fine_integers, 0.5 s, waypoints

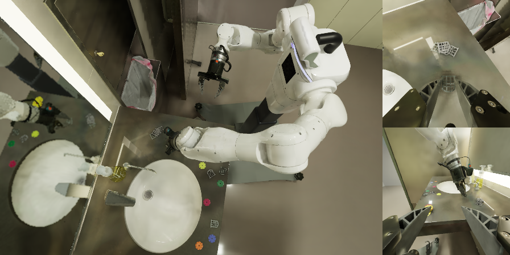R 353 -16 142, 35 90 -26, 93 -37 0, 58. L 542 161 42, 30 -30 -91, -68 -73 2, 29. Camera 479 437 1071, -3 -31 -95, -100 10 0
35267,-1646,14218,-17046,-11584,-13053,5800,54197,16147,4206,27068,-10611,5861,2926

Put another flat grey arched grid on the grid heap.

35344,-1547,14311,-17056,-11585,-13057,5814,58935,13179,4206,27589,-9669,6020,2551
